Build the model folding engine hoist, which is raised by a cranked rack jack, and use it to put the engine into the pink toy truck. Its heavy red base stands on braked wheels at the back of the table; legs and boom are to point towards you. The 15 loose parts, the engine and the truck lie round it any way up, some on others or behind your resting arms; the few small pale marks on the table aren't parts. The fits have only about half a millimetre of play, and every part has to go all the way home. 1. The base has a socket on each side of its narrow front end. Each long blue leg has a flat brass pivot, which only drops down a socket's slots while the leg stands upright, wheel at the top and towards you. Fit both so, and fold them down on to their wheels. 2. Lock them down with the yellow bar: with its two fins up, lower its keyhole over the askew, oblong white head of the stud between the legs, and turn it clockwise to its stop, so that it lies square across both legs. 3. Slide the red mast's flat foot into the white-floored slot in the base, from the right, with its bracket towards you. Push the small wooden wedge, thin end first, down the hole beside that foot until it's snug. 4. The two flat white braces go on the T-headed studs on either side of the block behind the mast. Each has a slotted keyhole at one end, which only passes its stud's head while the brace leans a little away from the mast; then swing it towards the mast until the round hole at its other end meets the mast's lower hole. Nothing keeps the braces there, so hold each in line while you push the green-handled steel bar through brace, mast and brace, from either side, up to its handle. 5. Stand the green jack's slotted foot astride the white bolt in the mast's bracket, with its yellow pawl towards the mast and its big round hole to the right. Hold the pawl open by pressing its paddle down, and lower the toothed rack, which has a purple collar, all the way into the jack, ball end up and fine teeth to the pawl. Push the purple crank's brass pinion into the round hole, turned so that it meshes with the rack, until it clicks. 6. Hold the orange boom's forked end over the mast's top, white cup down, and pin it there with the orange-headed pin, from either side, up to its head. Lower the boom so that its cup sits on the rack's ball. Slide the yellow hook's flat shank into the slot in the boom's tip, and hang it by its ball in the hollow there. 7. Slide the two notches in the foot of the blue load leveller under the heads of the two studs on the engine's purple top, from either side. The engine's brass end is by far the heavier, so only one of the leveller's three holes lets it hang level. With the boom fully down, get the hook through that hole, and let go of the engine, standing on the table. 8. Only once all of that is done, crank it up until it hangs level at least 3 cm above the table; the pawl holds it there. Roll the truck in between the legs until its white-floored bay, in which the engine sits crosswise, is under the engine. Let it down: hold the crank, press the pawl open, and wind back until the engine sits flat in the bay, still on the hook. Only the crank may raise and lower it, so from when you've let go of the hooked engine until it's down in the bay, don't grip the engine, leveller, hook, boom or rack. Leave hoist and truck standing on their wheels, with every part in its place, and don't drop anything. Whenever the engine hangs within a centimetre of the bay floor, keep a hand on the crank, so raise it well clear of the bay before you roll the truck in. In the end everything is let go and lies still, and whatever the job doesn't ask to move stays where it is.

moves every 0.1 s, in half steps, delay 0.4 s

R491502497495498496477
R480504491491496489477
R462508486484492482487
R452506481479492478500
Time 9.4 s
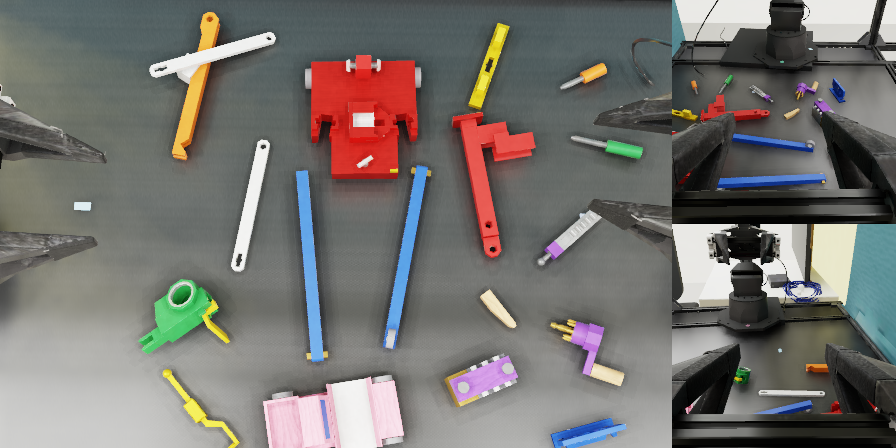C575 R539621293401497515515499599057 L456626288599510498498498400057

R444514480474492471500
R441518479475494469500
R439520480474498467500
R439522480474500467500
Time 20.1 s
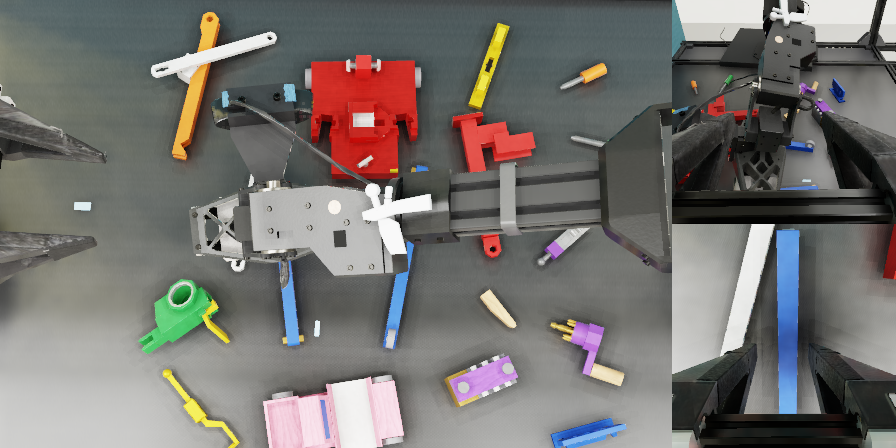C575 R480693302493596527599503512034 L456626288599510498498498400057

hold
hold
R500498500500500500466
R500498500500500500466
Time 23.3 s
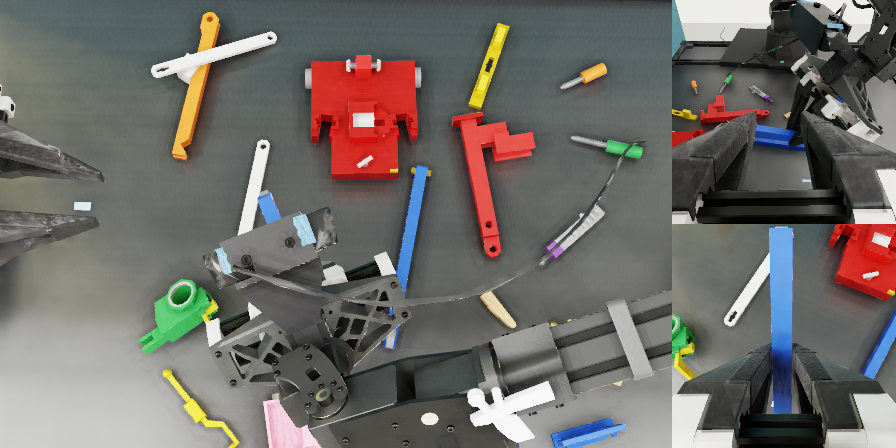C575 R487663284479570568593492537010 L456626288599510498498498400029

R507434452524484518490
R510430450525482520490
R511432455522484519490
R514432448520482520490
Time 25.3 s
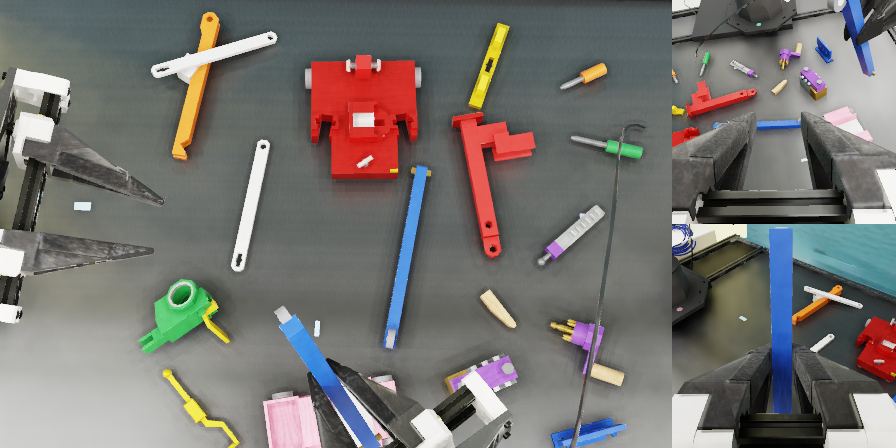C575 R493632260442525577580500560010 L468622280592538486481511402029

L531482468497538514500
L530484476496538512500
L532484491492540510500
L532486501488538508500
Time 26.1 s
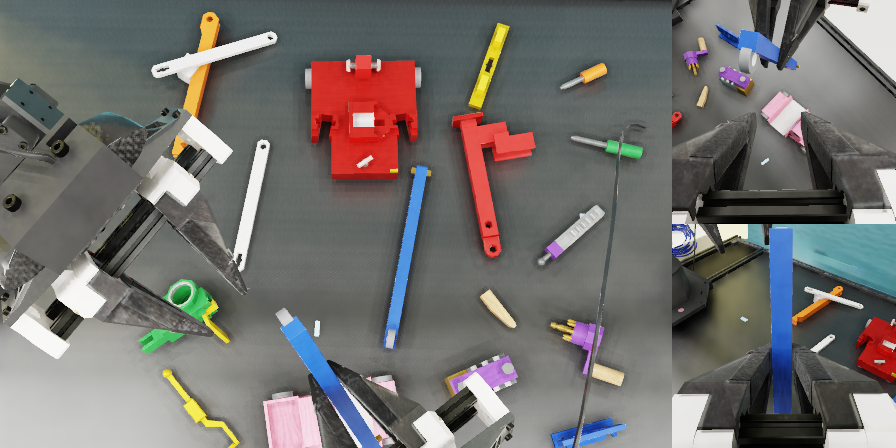C575 R493631259441525577580500560010 L480621267564559450436505424029

L512476507491514494500
L508480497493508493500
L508482490493508493500
L511486488496508493500
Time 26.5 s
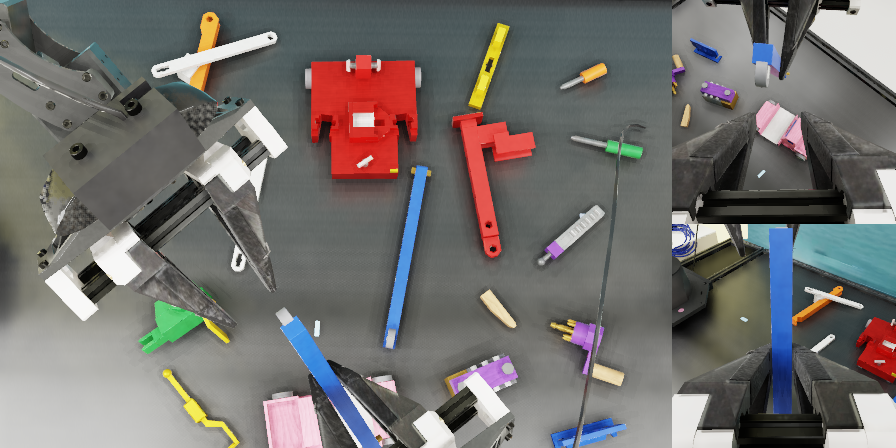C575 R493631259441525577580500560010 L484621268555557438425500434029

L511486488496508493500
L508482490496506493500
L505482492496504493500
L500478493497502495500
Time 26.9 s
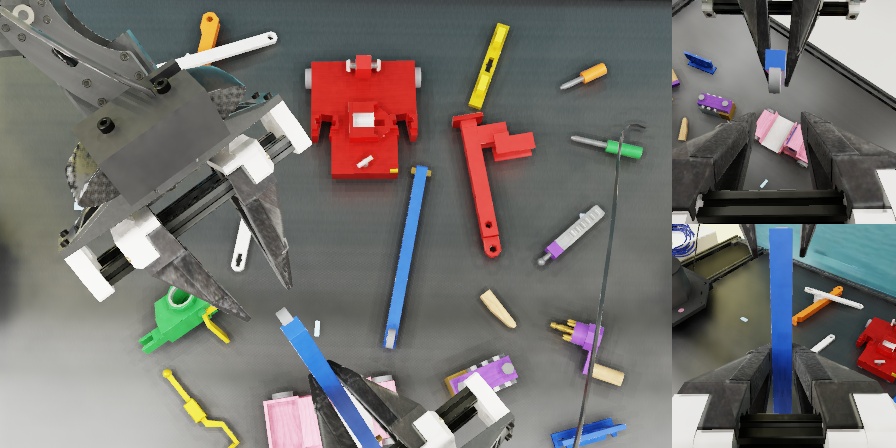C575 R493631259441525577580500560010 L486621268552554434422499438029

L497478495497502495500
L497478495497502495500
L497480495
L498480497
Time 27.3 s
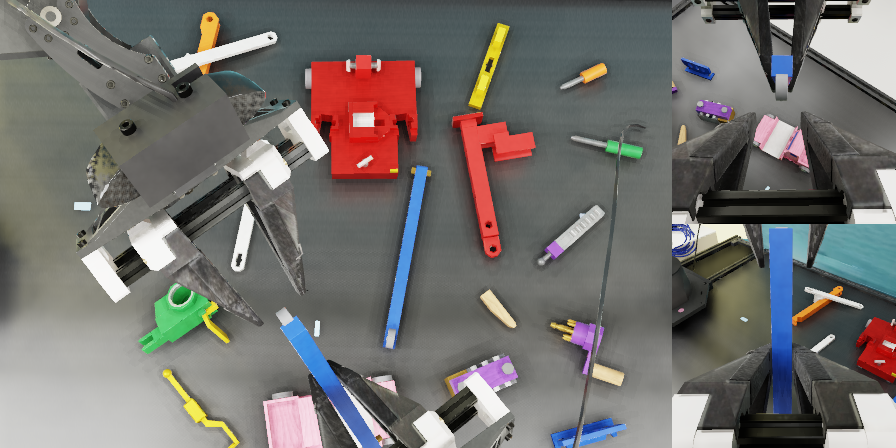C575 R493631259441525577580500560010 L488622267551553432420499440029

L498482497
L496486498
L496490498
L497492499
L500494500
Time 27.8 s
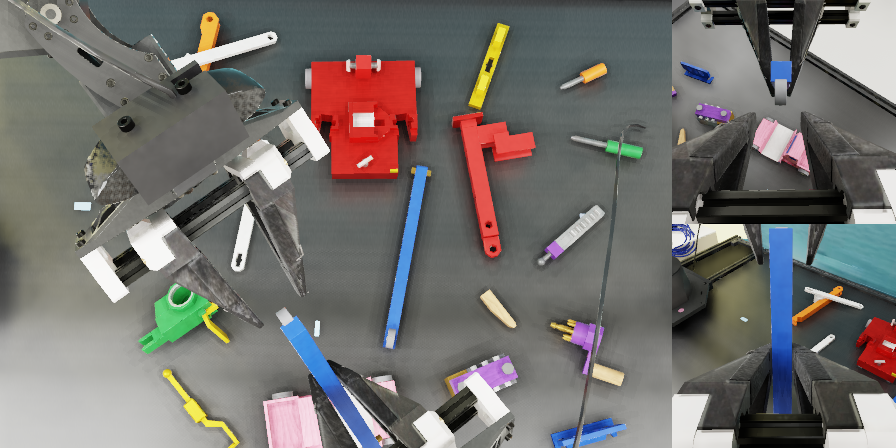C575 R493631259441525577580500560010 L488621267551552431420498440029

hold
hold
hold
hold
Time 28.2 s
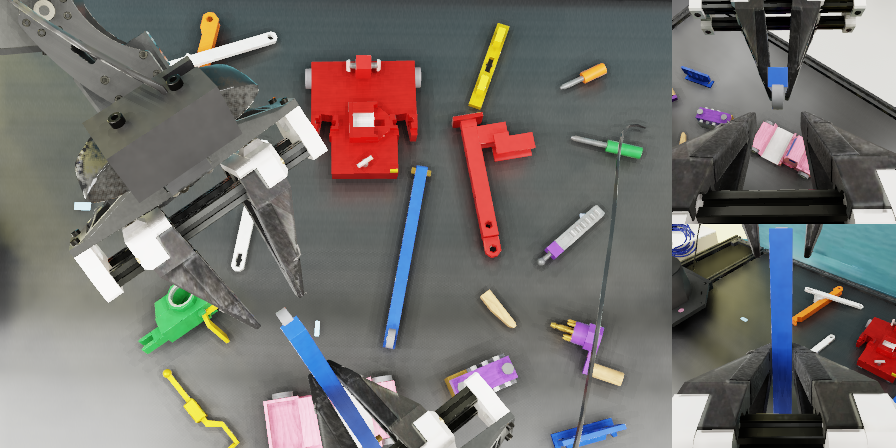C575 R493631259441525577580500560010 L487620267551551431420499441029

hold
L484500515501494502500
L469500530501488504500
L446510542503480515500
L432524547504476524500
L445526533501482521500
L448536519504484528500
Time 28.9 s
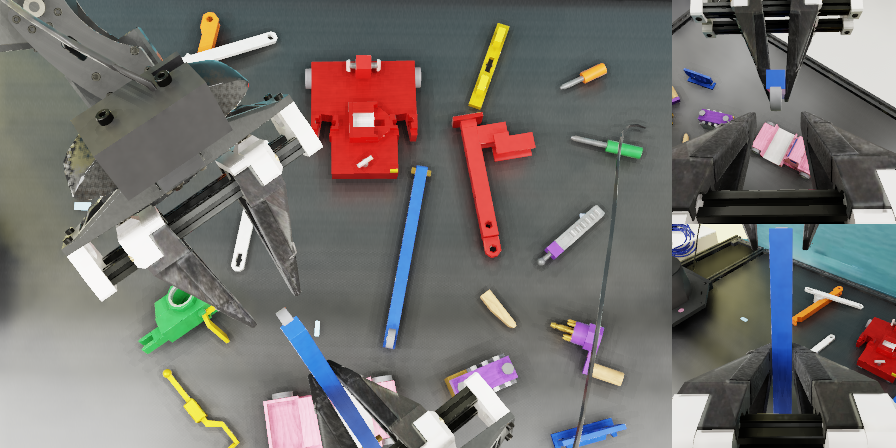C575 R493631259441525577580500560010 L486618267552551431420500440029

L443544511504484538500
L443550504506484546500
L447550499508484545500
L457550492511486546500
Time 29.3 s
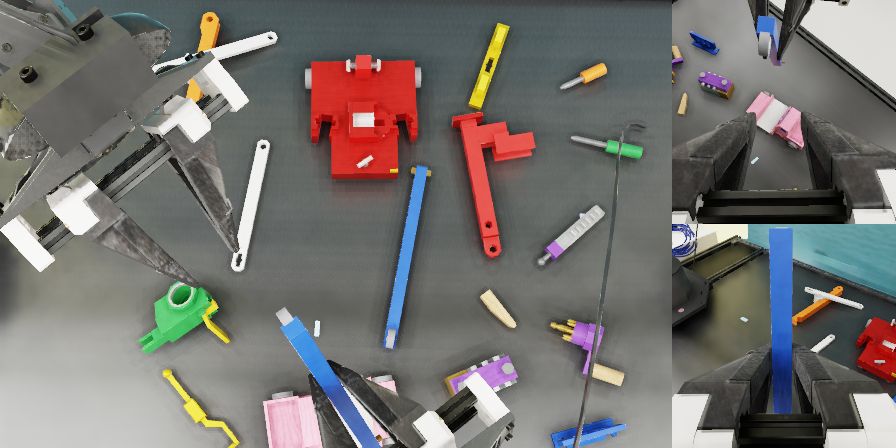C575 R493631259441525577580500560010 L477618274555557439428495431029

L462548489513486546500
L469544489517484544500
L476536492519484540500
L484530494521482536500
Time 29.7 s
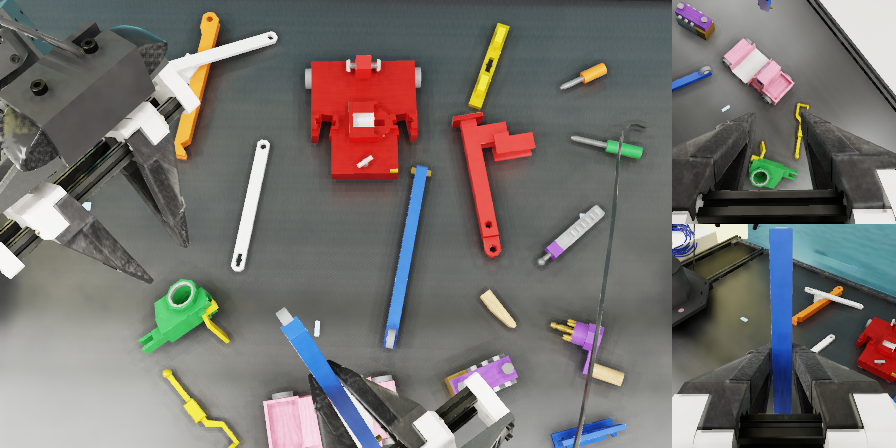C575 R493631259441525577580500560010 L468623275547570447440481423029

L490532495524480537500
L497526495528476532500
L501524494530474528500
L506518494531474522500
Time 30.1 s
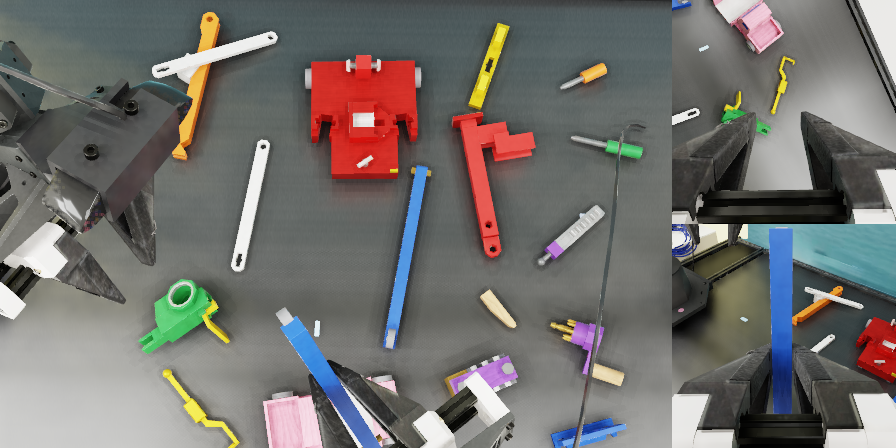C575 R493631259441525577580500560010 L462629273533584458454475415029

L511514491534474519500
L516508487535472513500
L518506488536470508500
L523500485536470500500
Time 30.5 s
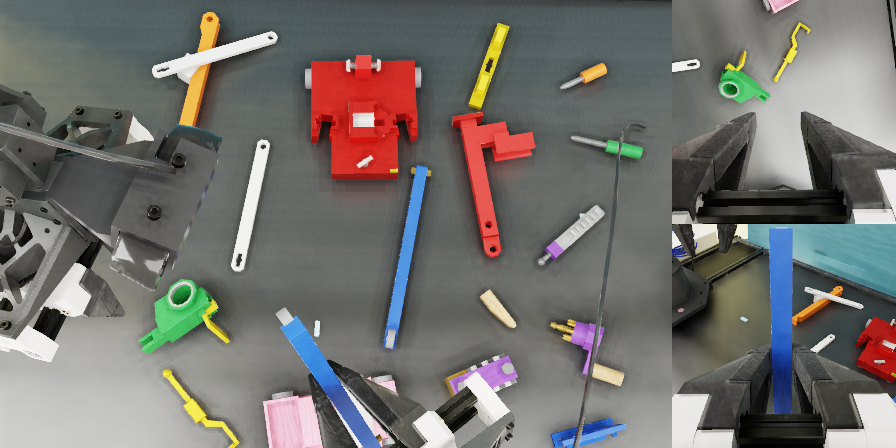C575 R493631260441525577580500560010 L461631272522594476473482405029

L525496484536468496500
L526492478533468493500
L525486476532468486500
L527484475531470482500
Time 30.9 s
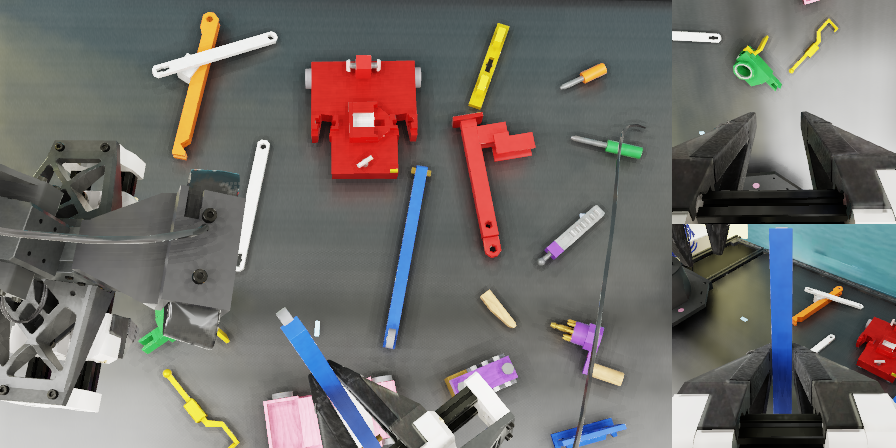C575 R493631260441525577580500560010 L463631269519598497492498400029

L526482474529470479500
R500504507493504500490 L525476469526470474500
R499510513486508500490 L524474467524470470500
R503516522477514501490 L522472464521472467500
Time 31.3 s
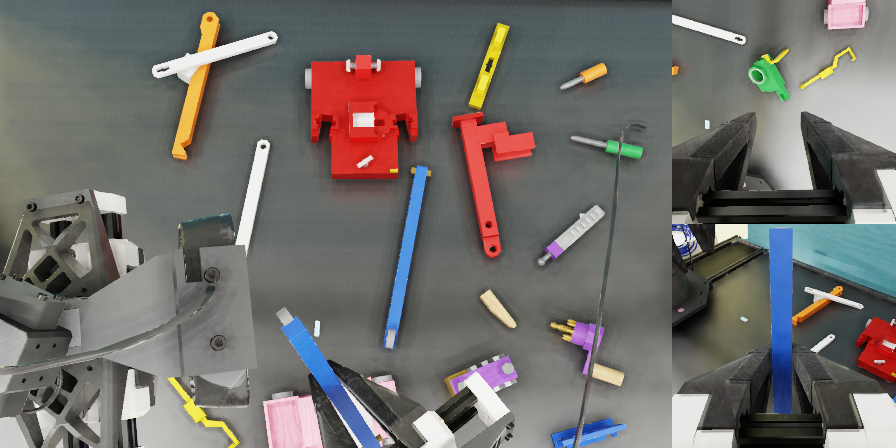C575 R493631260441525577580500560010 L467628265523596518514515402029

R504520528469518501490 L521470460519474466500
R506520532465522501490 L519468459516476463500
R505518530462522504490 L516466459514476462500
R505520526459524503490 L512466456511478459500
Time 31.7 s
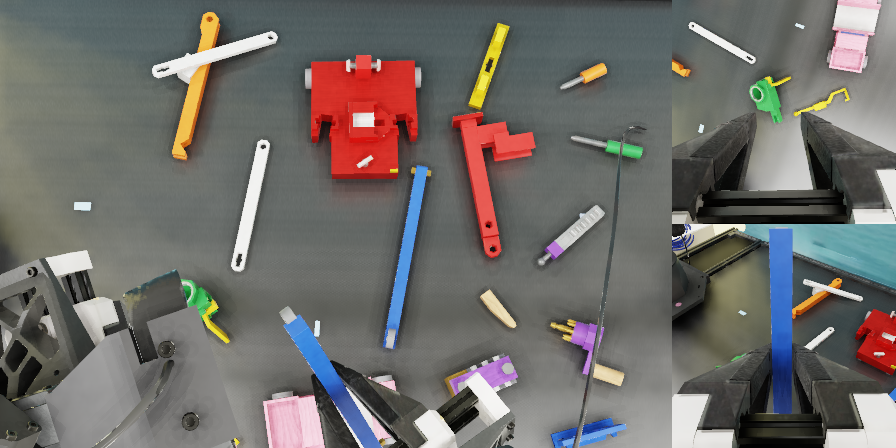C575 R494633260443529577581502559010 L470622258533588534535522409029

R508522523457524504490 L511464455509478458500
R508520519457524504490 L509464456506482458500
R508516516457524504490 L508466457506482458500
R507514510460526505490 L512478471504488466500
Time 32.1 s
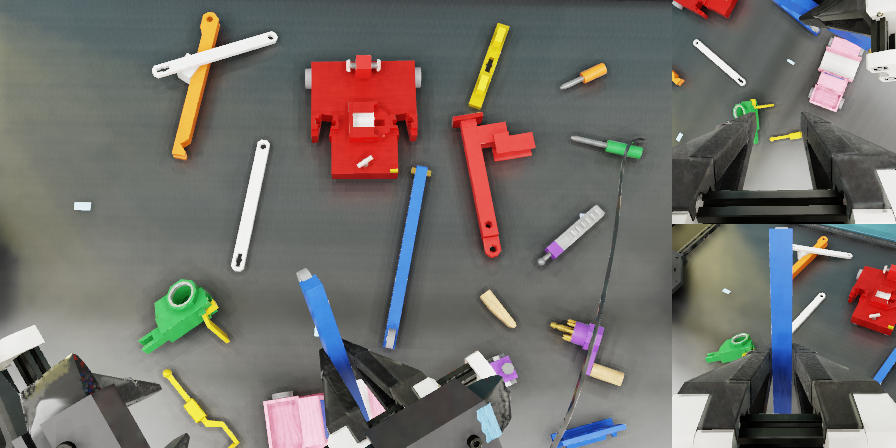C575 R495638265453544576587512548010 L472616251545577545553517417029

R505512508460526505490 L516494485505492475500
R505510504460524505490 L515500497505494485500
R502508503459524507490 L510502501506496491500
R502506499459526507490 L507504503507498496500
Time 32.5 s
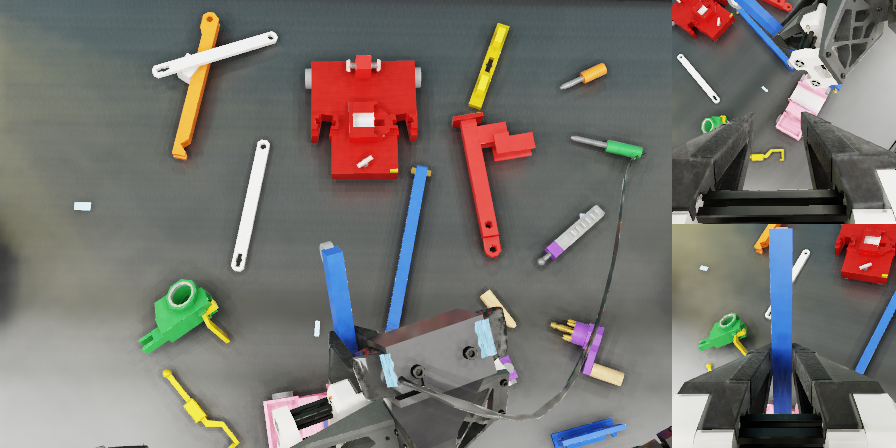C575 R497643268462561569593522531010 L473611243557565550564503423029

R501502497459526507490 L507504503508500497500
R500500493459526507490 L507504503508498497500
R497496492458524508490 L507504503507498496500
R498494489459524507490 L504504502
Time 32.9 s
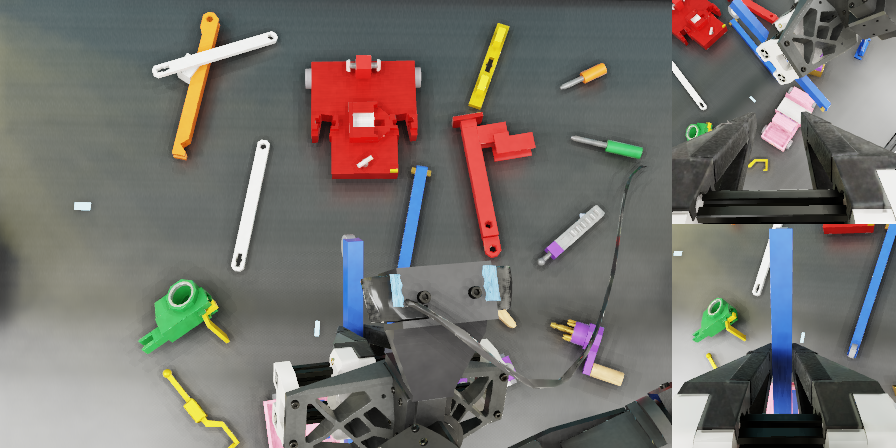C575 R499647268471576559595528511010 L474609241560562551566498425029

R495492489459526507490 L501504502
R493488486459526507490 L500504500
R492484484458526508490
R489482483458526508490
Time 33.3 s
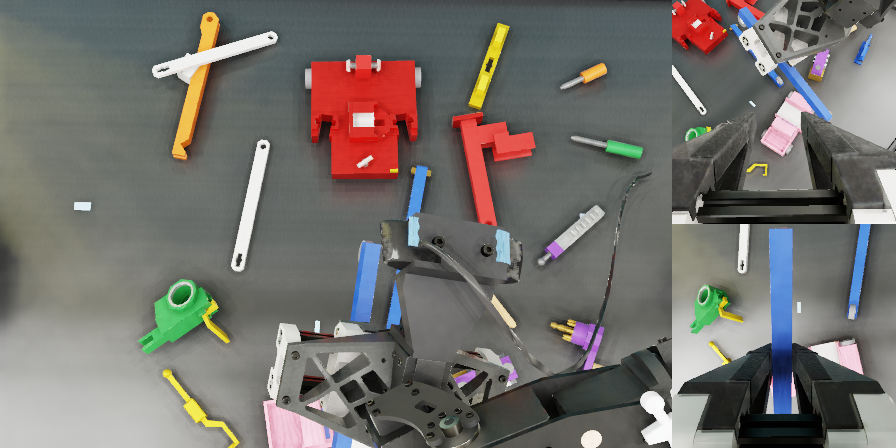C575 R500648267476587544595531490010 L475609241560560553567498426029

R489478483461526509490
R488474482461524509490
R486472483459524507490
R484466482459524510490
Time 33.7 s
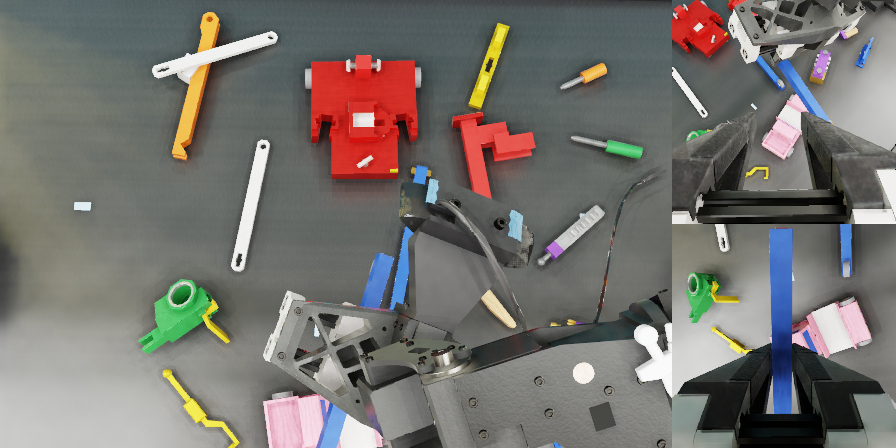C575 R500648265479594526590529469010 L475610242561559554567499426029

R484464482458526508490
R481458482459526510490
R481456482461524509490
R485464488471516507490
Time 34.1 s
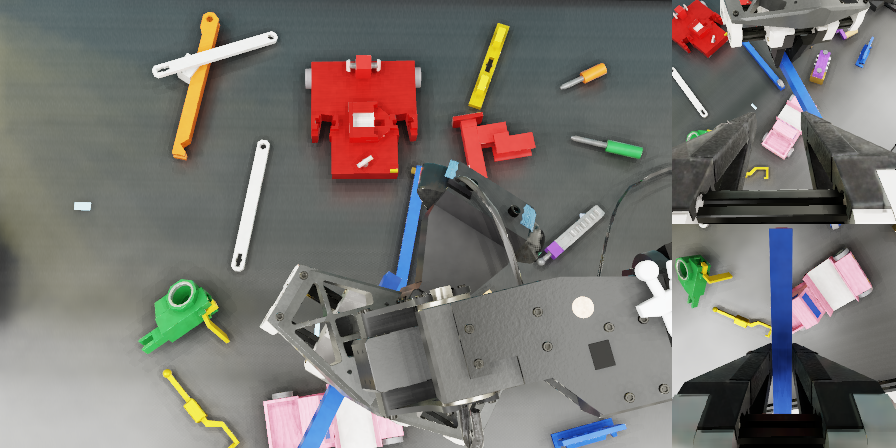C575 R499645262479597508584522450010 L475610241561559554567499426029

R486468490476512506490
R487470492478512507490
R486468490478512507490
R486468493480512506490
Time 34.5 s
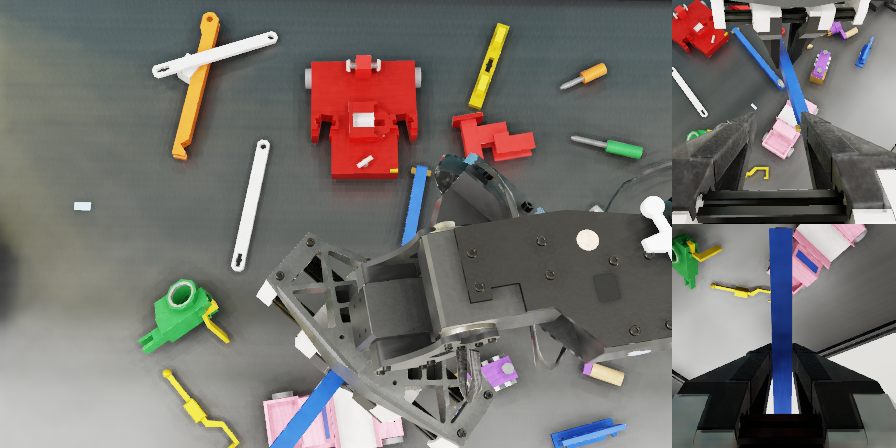C575 R497641260475596490575513435010 L475610241561559554567499426029

R488472493482510505490
R488470496483510506490
R488472496483510506490
R490476495487506506490
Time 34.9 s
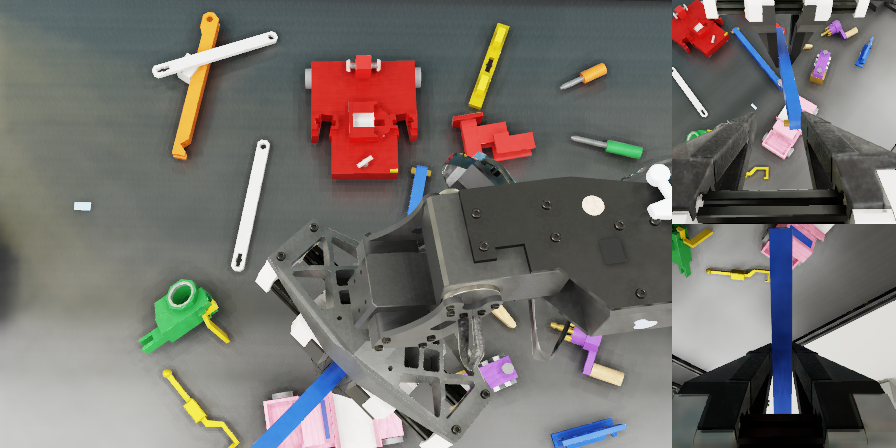C575 R496638259473594482571506430010 L475610241561559554567499426029

R491480497491504504490
R492484495493502504490
R492486498495502503490
R493488500495502503490
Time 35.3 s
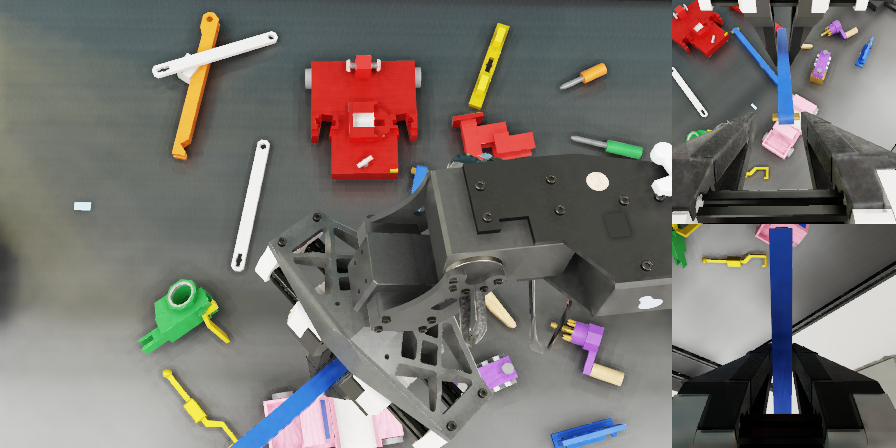C575 R495635258471593476567502426010 L475610241561559554567499426029

R493488500495502503490
R494492499
R496496501
R499496498
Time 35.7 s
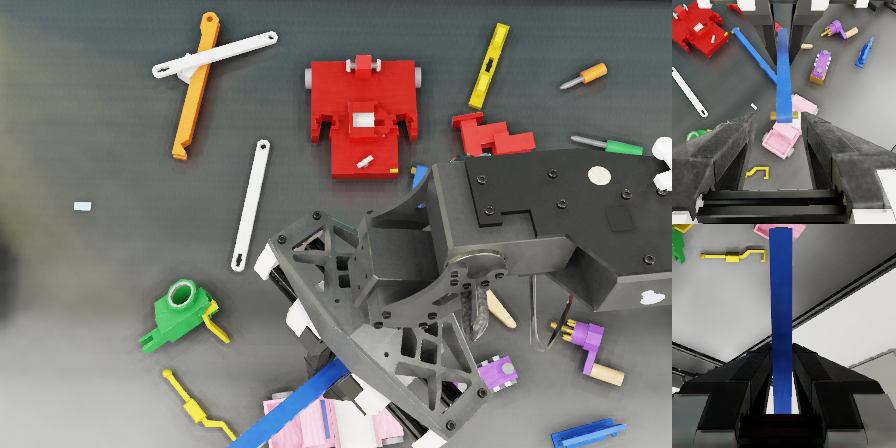C575 R495634258470592474567501426010 L475610241561559554567499426029

hold
hold
hold
hold
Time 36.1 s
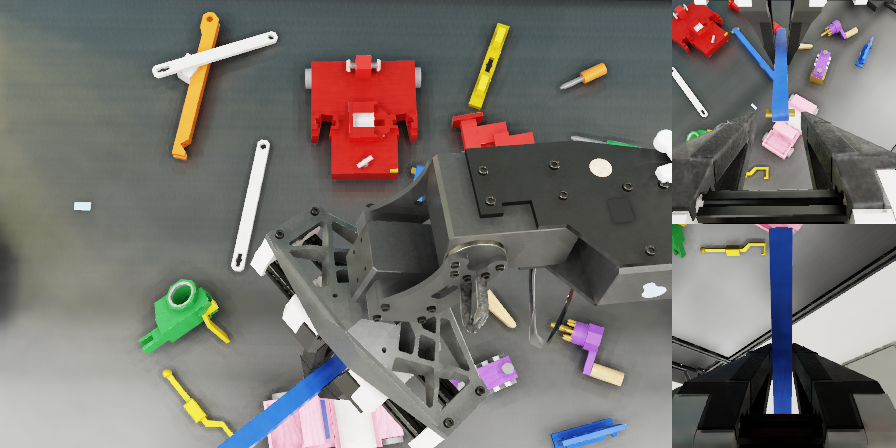C575 R494633258469591473566500425010 L475610241561559554567499426029

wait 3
R502504499501494502490
R502502496501486504490
R505506492500474507490
R508510490500468507490
R510516489499462510490
R510514486499460513490
R512514485497458514490
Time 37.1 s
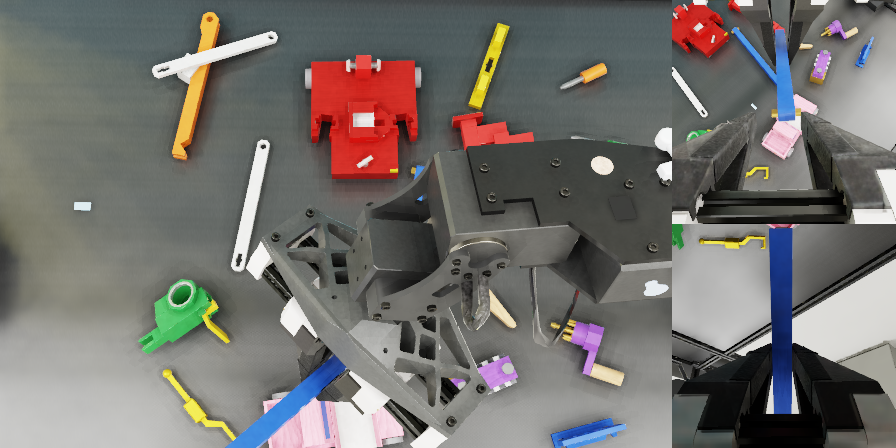C575 R493633257468590471570502429010 L475610241561559554567499426029

R510510486497460517490
R510510486498460518490
R510510486498460518490
R508510487499462520490
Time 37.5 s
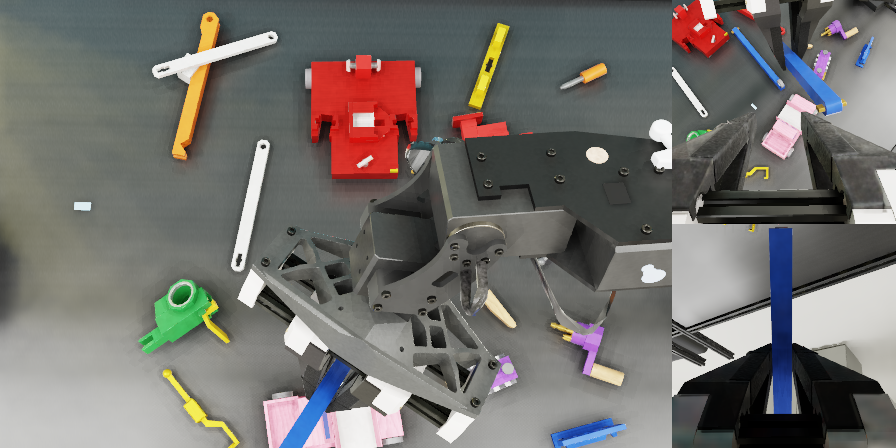C575 R494634255469588464585509448010 L475610241561559554567499426029

R508510487497462521490
R508510487498462523490
R507506486496462524490
R507506488498464525490 L502504511493502504500
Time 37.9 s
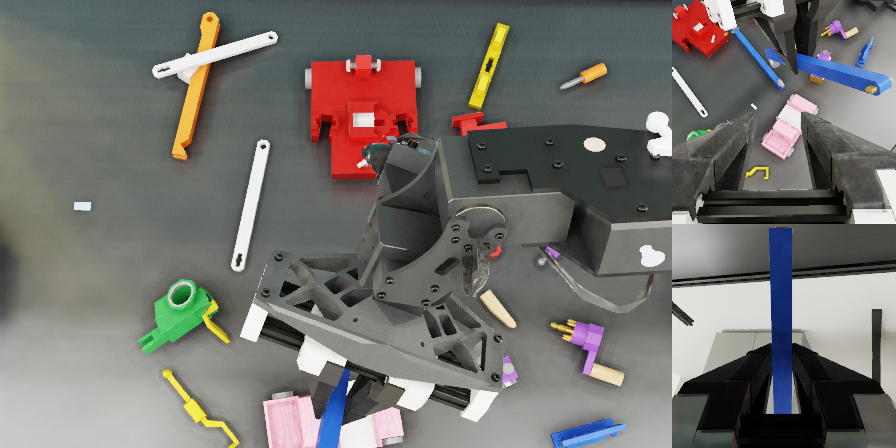C575 R495634252469584455594519471010 L475610241561559554567499426029

R507506488498466525490 L505506518488504508500
R505504492499468527490 L507506533480506510500
R506506491500468529490 L509498547473506510500
R506506491498468530490 L505498552466508510500
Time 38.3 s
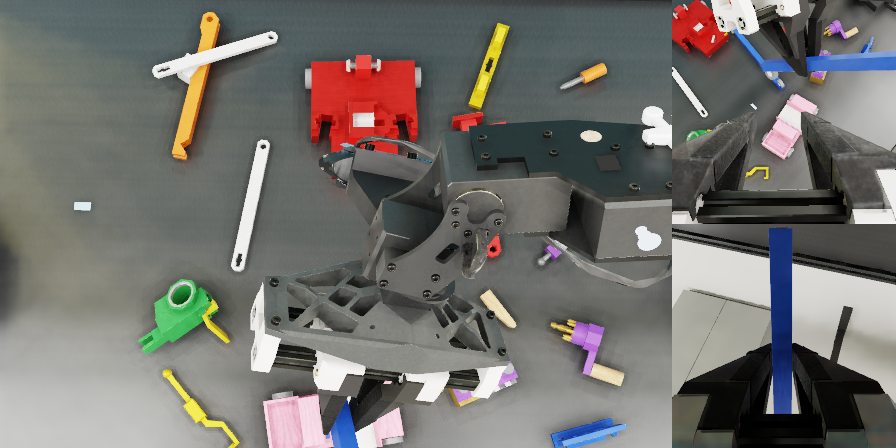C575 R496635250468578447594534494010 L475610241561559553567499426029

R505502492499470532490 L505498552461508509500
R505504492499470532490 L502496547458510506500
R504502495500472533490 L498490542456510502500
R503502493500474533490 L495484537456510498500
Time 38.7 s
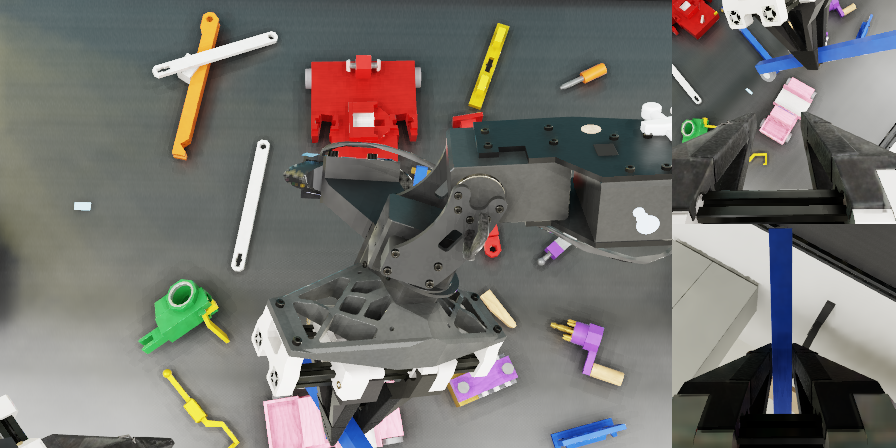C575 R496635249466572440585551514010 L476613245558569544564495423029

R502502496501474535490 L495482532456508495500
R502500496502476537490 L497478528458506491500
R503500498501478538490 L499476527461504487500
R502500499504478538490 L505486518469504489500
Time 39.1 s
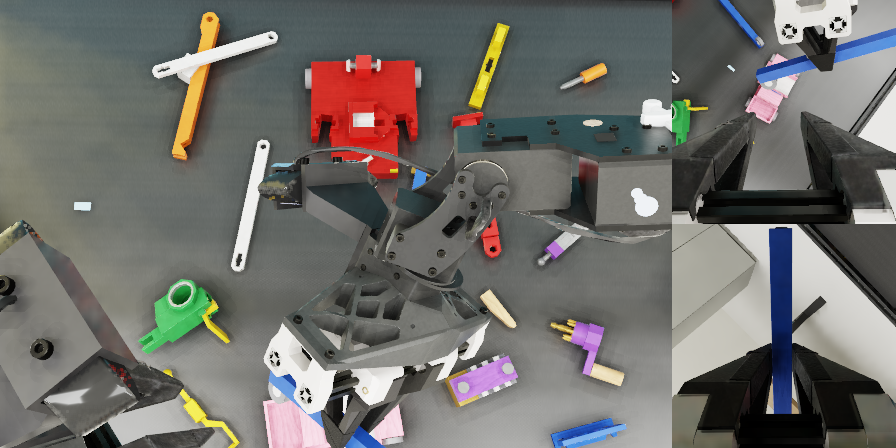C575 R497634248464566434568567529010 L476613253557579522560479423029

R500502500504480538490 L513498513477502491500
R499500503504482538490 L510502505487502494500
R501498504505484540490 L506498501493502497500
R501500504507484541490 L501496502
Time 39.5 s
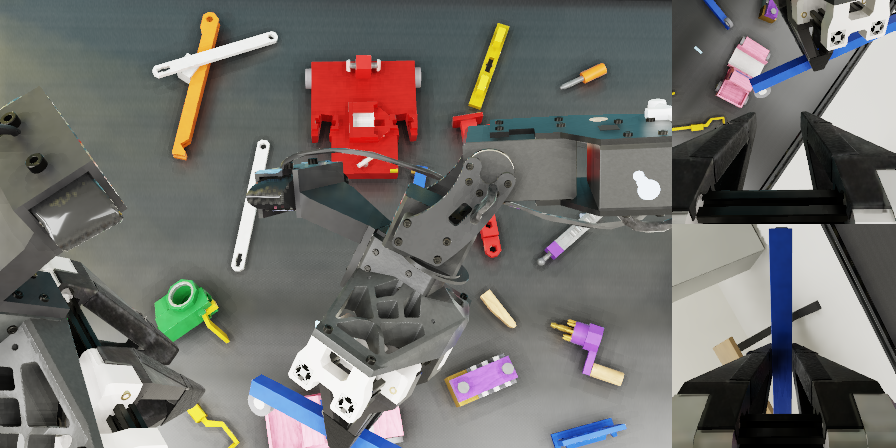C575 R496634248460558429545580540010 L476610257561580501556458428029

R499500506507486541490 L502496503
R497502507509486539490 L502494503
R497502507509488539490 L502496503
R498502508509490539490 L502496503
